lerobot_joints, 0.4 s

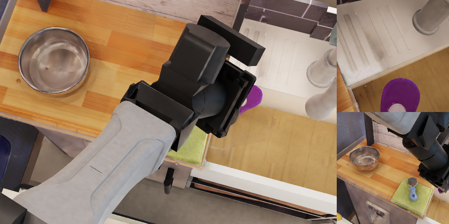R joints -16 98 53 -9 20 -2, 347 -160 57, 45 -48 -76, -42 -86 29, 23. Camera 152 -120 769, 24 6 -97, 26 -97 0
{"j1.pos": -15.9, "j2.pos": 98.1, "j3.pos": 53.5, "j4.pos": -9.0, "j5.pos": 19.7, "j6.pos": -2.0, "grip.pos": 31}

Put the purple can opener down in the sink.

{"j1.pos": -25.8, "j2.pos": 101.0, "j3.pos": 50.3, "j4.pos": 3.9, "j5.pos": 8.9, "j6.pos": -26.6, "grip.pos": 0}
